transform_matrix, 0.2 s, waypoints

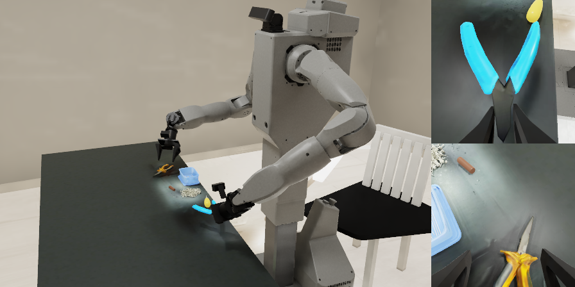R 512 -251 76, 36 62 -70, 87 -50 1, 68. L 467 348 68, 11 -76 -64, -99 -15 0, 18. Camera 959 1704 881, -32 -88 -34, -94 34 0
right matrix: 0.339 0.869 0.361 0.512 0.609 -0.495 0.619 -0.251 0.717 0.010 -0.697 0.076; gripper: 0.068
left matrix: 0.095 -0.989 0.110 0.467 -0.634 -0.145 -0.760 0.348 0.768 0.002 -0.641 0.068; gripper: 0.018

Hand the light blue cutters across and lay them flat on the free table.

right matrix: 0.373 0.845 0.383 0.504 0.593 -0.534 0.602 -0.265 0.714 0.003 -0.700 0.071; gripper: 0.069
left matrix: 0.120 -0.982 0.143 0.457 -0.628 -0.186 -0.755 0.381 0.769 0.001 -0.640 0.056; gripper: 0.000
